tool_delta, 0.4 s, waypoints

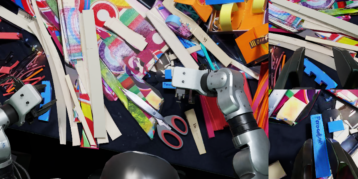R 121 917 195, -55 83 13, 15 -5 99, 18. L -215 857 157, 60 61 51, 58 11 -81, 40. Camera 953, 0 98 20, 100 0 0

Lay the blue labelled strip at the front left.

R509493492502501502482 L500500500500500500501
